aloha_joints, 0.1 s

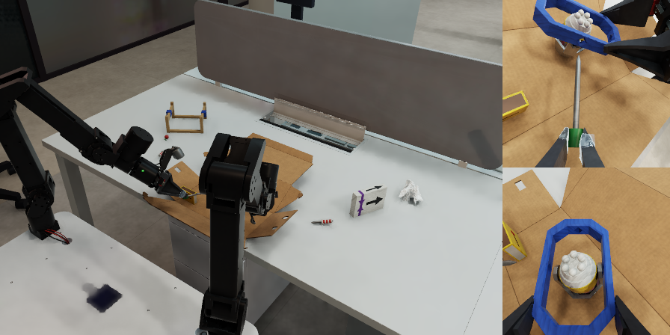R joints 21 98 40 19 -32 -13, 345 -70 63, 42 73 -54, 80 -57 -16, 60. L joints -37 83 29 16 16 -22, 261 47 75, 43 -68 -59, -50 -73 47, 11. Camera -411 -663 833, 67 48 -57, 58 -81 0
[-0.644, 1.447, 0.498, 0.279, 0.283, -0.389, 0.13, 0.360, 1.708, 0.700, 0.333, -0.557, -0.234, 0.68]

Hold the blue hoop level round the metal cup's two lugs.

[-0.644, 1.447, 0.498, 0.279, 0.283, -0.389, 0.00, 0.387, 1.699, 0.657, 0.408, -0.488, -0.270, 0.57]
